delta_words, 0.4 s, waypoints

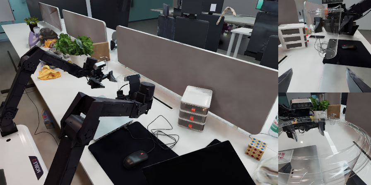R -63 446 754, -47 11 88, 88 6 46, 78. L -167 471 866, 77 7 -64, -64 0 -77, 86. Camera 641, 0 52 85, 100 0 0

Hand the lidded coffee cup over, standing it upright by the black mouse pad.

R right 64 up 21 near 68 tipaway 2 cw 27 tipright 2 close 7 L left 8 down 5 tipnear 1 cw 1 tipleft 1 open 1
